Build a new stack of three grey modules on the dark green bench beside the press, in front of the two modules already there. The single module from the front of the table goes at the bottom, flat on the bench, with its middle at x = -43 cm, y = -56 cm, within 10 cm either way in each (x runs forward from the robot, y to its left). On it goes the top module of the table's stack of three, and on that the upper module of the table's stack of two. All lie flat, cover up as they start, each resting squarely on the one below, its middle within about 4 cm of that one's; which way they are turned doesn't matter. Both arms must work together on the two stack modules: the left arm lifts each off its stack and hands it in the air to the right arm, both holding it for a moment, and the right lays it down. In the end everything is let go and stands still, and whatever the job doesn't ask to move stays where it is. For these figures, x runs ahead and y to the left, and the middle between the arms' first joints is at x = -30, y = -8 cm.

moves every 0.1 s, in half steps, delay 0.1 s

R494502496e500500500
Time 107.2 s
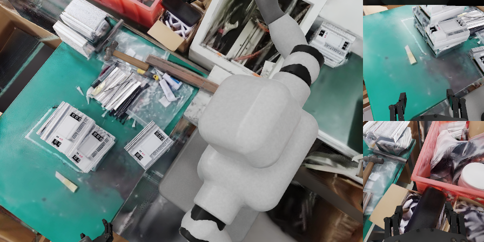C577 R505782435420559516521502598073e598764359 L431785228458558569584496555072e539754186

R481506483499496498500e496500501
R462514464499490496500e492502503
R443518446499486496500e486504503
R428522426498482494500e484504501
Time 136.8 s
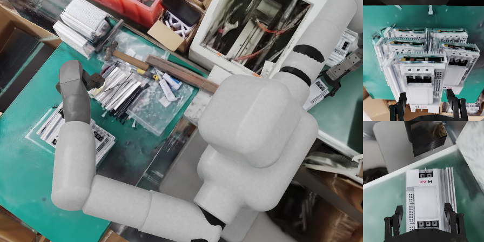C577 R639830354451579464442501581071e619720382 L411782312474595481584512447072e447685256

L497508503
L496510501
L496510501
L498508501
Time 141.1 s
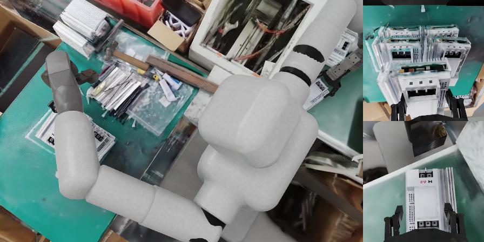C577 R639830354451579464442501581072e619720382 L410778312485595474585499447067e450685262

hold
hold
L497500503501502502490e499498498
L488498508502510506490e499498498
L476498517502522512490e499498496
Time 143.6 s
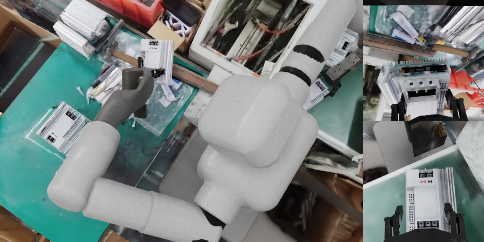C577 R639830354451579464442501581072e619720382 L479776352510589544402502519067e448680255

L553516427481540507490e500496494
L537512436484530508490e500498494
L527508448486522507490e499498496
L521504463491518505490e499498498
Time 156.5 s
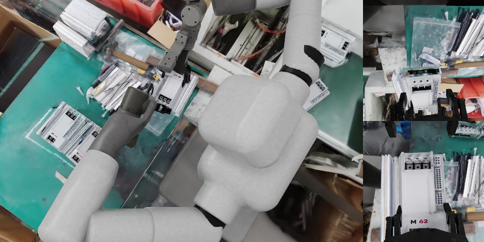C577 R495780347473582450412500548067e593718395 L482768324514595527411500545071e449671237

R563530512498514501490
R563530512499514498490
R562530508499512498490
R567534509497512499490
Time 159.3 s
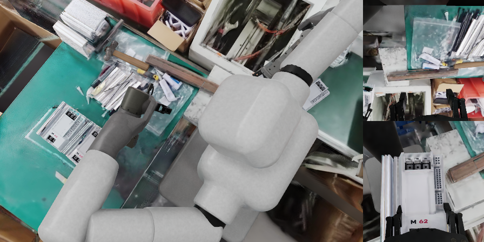C577 R573799345450577461438499578067e621670372 L482768324514595527411500545071e449671237

R579502466498504494490
R555500476
R555500475501502496490e482496515
R564500471502500495490e478500521
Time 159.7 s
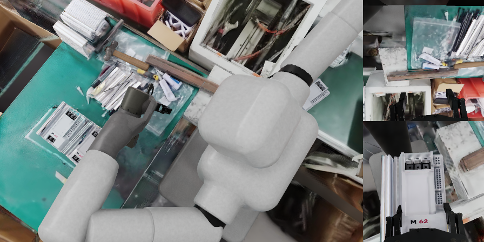C577 R584800341450579464439498579067e620668372 L482768324514595527411500545071e449671237

R583500458497500492490
R557498470
R556502478498500494490
R566506481501500496490e489520523
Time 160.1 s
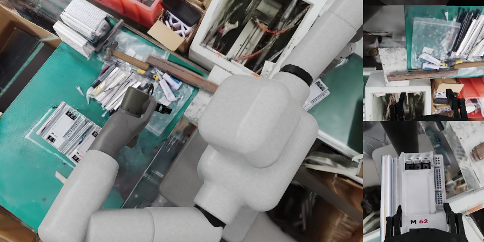C577 R596800337452580465440498580067e618670375 L482768324514595527411500545071e449671237

R580508481500500494490e487528530
R560504477497500492490
R557508493498500494490
R563516510
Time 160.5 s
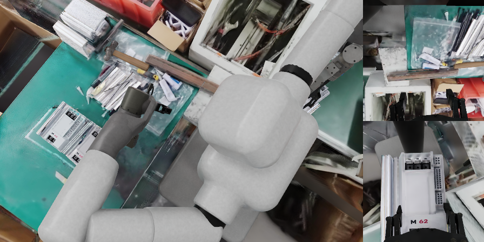C577 R607802336454582467440499580067e617673378 L482768324514595527411500545071e449671237

R575522516
R551514506e495534521
R543516515e492534520
R549522525497500497490
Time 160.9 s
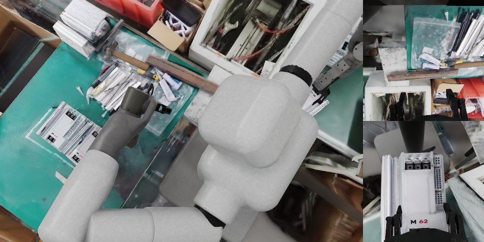C577 R617806341453582467441499580067e617681381 L482768324514595527411500545071e449671237

R560528538
R543518521
R541518522
R545522531
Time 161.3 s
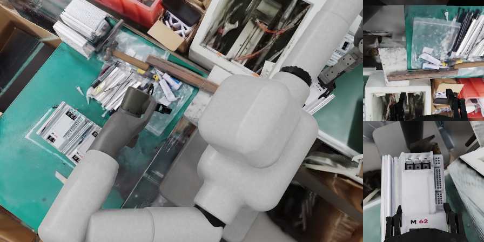C577 R625811348454583468441499581067e617689384 L482768324514595527411500545071e449671237

R554528538
R542520523
R535518515
R532518514
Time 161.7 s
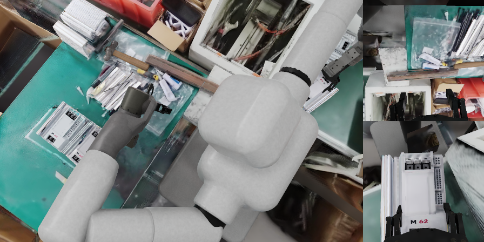C577 R632816356454583468441498581067e617698386 L482768324514595527411500545071e449671237

R534518513
R532514506
R529510503
R523508500
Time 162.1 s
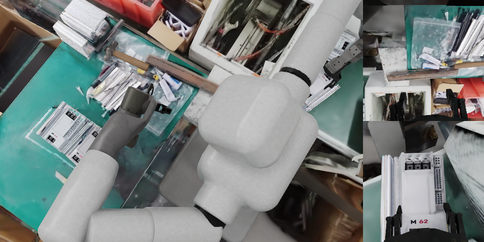C577 R636820360454583468441498581067e617705386 L482768324514595527411500545071e449671237

R520502495
R516504490
R513506489
R511510490
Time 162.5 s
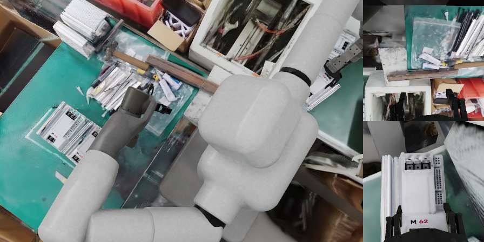C577 R637822361454583468441498581067e616708386 L482768324514595527411500545071e449671237

R512510492
R513506489
R513500489
R513496489
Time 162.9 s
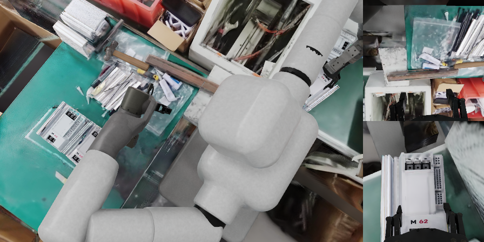C577 R637825361454583468441498581067e616710386 L482768324514595527411500545071e449671237

R512496492
R512496492
R508496493
R504498494
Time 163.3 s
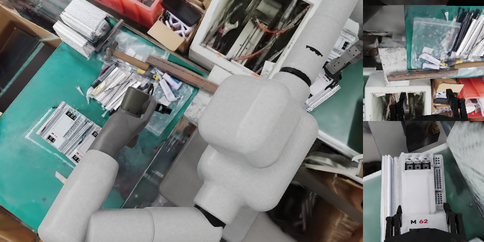C577 R638824360455583467441499580067e616711386 L482768324514595527411500545071e449671237

R503500497
hold
hold
hold
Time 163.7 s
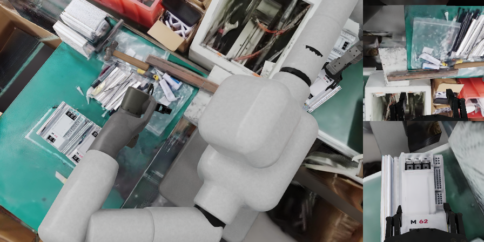C577 R638824360455583467440500580067e616711386 L482768324514595527411500545071e449671237

hold
R500504500
R500510500499502498490
R498512501
R500512500
R500514500
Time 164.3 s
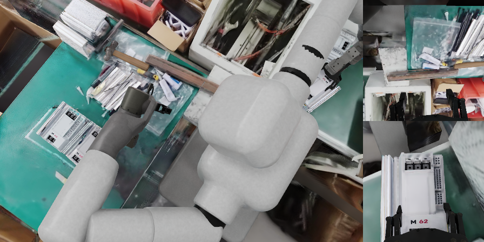C577 R638826360455583467441501581067e616712386 L482768324514595527411500545071e449671237

R500510500
R500510500
R501512502e507504495
R498508501e507500495
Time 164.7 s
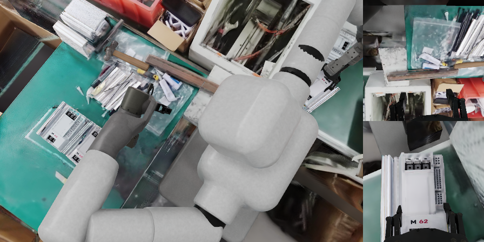C577 R638828360455583467441501581067e616714386 L482768324514595527411500545071e449671237

R500500500
hold
hold
hold
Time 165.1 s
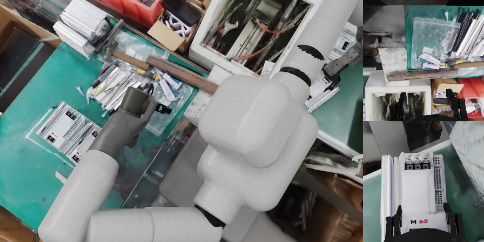C577 R638828360455583467441501581067e616714385 L482768324514595527411500545071e449671237

R500500500500500500514
R500500500500500500507
R500500500500500500506
hold
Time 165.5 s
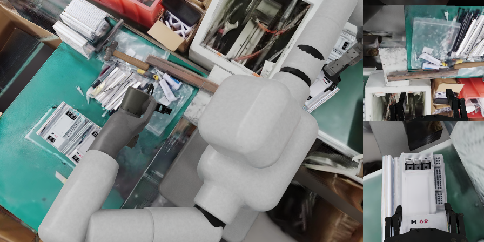C577 R638828360455583467441501581071e617714385 L482768324514595527411500545071e449671237

hold
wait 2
R499490503
R498478501
R499458503
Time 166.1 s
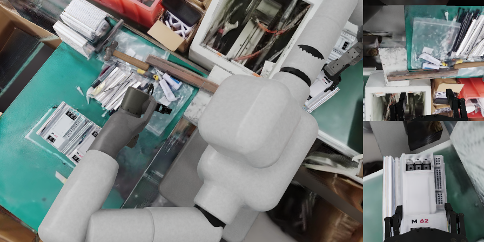C577 R639826360456583466441501581071e617711386 L482768324514595527411500545071e449671237

R497442503
R499450504
R497468503
R494486502
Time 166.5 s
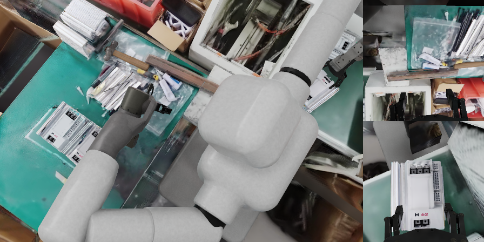C577 R639817360456583466441502581071e617703386 L482768324514595527411500545071e449671237

R497496503
hold
hold
L494498506502500499500e500502500
L478496527509498495500e496508495
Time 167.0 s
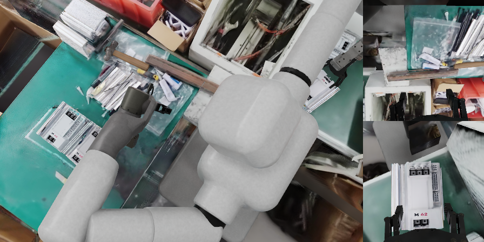C577 R639816360456583466441501581071e617702386 L482768324514595527411500545071e449671236

L449494549519494489500e489520487
L420498557525492487500e484530478
L393502552528492488500e482538472
L372510534528496490500e480546467
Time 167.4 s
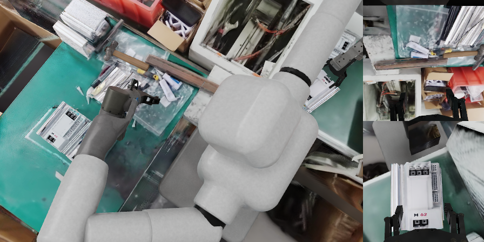C577 R639816360455583467441501581071e617702386 L467766335520588544410499543071e447676232

L356526501523500494500e482550462
L349548462515506499500e484550461
L353568420507510502500e488550460
L366584382497514503500e492548458
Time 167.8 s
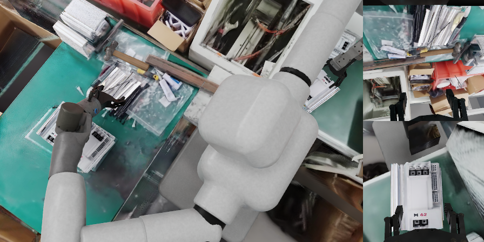C577 R639816360455583467441501581071e617702386 L439773330524581554413493549071e444685225

L387594351487516505500e495544461
L409592341482516504500e498538465
L434580347480516503500e500532470
L455562372482512502500e500524477
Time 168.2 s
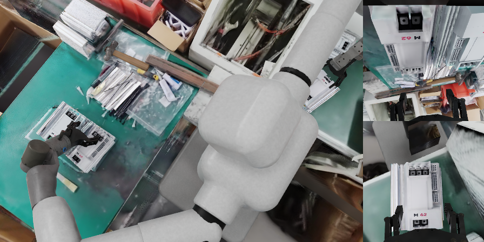C577 R639816360455583467441501581071e617702386 L421789303528586543420496560071e443692218

L476538419487506500500e501514485
L491516467e501506496
L497506492
L501504496
